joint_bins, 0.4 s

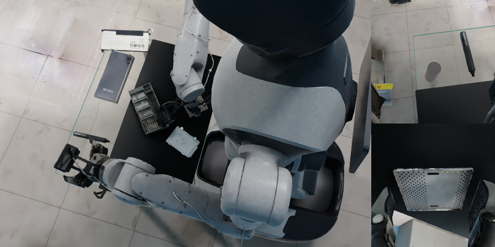R joints -16 -63 -22 -112 -13 51 67, 202 -75 13, -6 -7 -100, 68 -74 1, 90. L joints 88 -84 -93 -126 78 -6 -63, 465 250 215, 82 -10 -56, -13 -99 -1, 121. Camera 121 321 1128, 7 -27 -96, -97 -26 0

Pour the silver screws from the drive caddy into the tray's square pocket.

132 129 129 123 129 130 132 195 128 128 128 128 128 128 128 255
